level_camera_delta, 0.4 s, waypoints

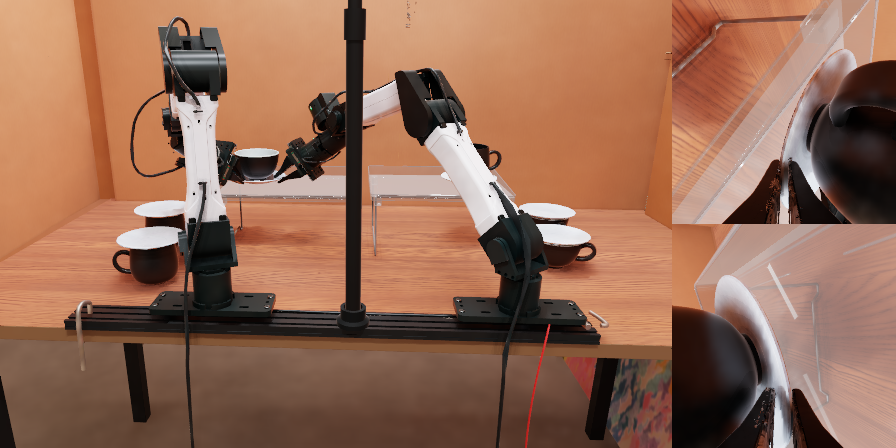R -130 287 1258, -78 59 23, 56 81 -17, 8. L -222 284 1223, 49 60 64, 34 -80 49, 7. Camera 443, 0 31 95, 100 0 0

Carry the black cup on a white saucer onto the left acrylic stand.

R526482489499499499515 L494493494500500500515
